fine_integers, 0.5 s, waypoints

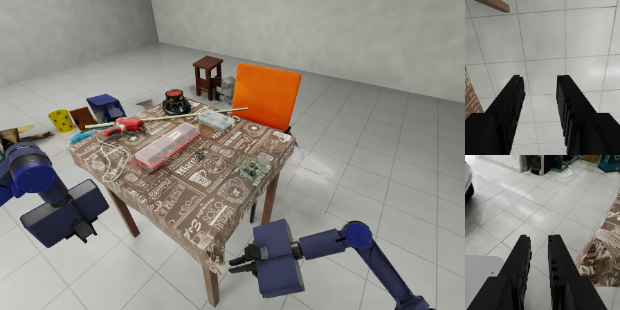R 522 -13 107, -2 88 -47, 100 2 -1, 11. L 608 383 100, 0 0 -100, -77 64 0, 20. Base. Camera 290 -2 657, 76 -1 -65, 0 -100 1
52201,-1309,10712,-15476,-15634,-9213,1069,60754,38268,9958,13375,-28426,58,1980,0,0,0

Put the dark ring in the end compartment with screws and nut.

52241,-1303,10704,-15487,-15616,-9236,977,60755,38271,9954,13444,-28405,28,2005,2267,-1035,-71
